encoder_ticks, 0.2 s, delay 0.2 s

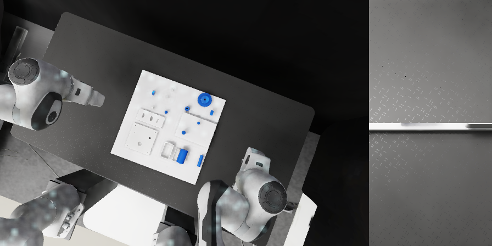R joints 23 -5 -42 -157 -7 153 -57, 379 -370 141, -1 0 -100, 100 0 -1, 77. L joints 7 3 -4 -147 0 150 47, 449 269 142, 0 -1 -100, 0 -100 1, 28. Camera 448 -132 910, 4 2 -100, 35 -94 0
2308,1994,1573,267,1970,3785,1394,77,2123,2088,1997,374,2050,3760,2584,28

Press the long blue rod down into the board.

2364,2028,1600,233,2016,3844,1433,78,2123,2088,1997,374,2050,3760,2584,30
